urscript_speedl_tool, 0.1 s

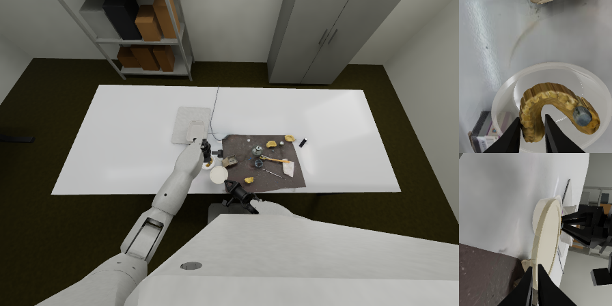R -15 823 132, -67 42 62, -31 -91 28, 5. L -139 846 278, -1 100 0, -1 0 -100, 21. Base. Head 0 69. Camera 893, 0 94 35, 100 0 0

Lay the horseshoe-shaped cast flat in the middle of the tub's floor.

speedl(in_tool([0.000, 0.000, 0.000, 0.00, 0.00, 0.00]), a=5) # right
rq_move(255) # right
speedl(in_tool([0.002, 0.007, 0.047, -0.03, 0.01, -0.02]), a=5) # left
rq_move(223) # left
set_base([0.000, 0.000, 0.00])
set_head([0.00, 0.00])
